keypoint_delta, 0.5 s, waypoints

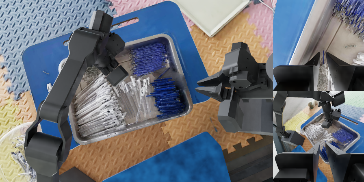R 146 488 96, -76 65 8, 34 29 89, 13. L -99 746 225, 11 99 9, 66 -1 -75, 14. Camera 761, 0 98 17, 100 0 0

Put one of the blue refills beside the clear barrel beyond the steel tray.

R500499500498499495501502504 L503500500490500509508500489
